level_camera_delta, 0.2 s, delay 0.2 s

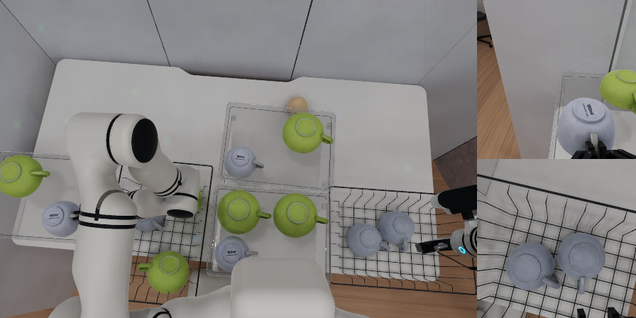R 450 877 51, -1 100 1, 98 1 21, 29. L -367 825 114, -81 58 -4, -6 -1 100, 8. Camera 1032, 0 96 29, 100 0 0

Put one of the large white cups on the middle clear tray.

R502509498498503499501 L499511499499501501492
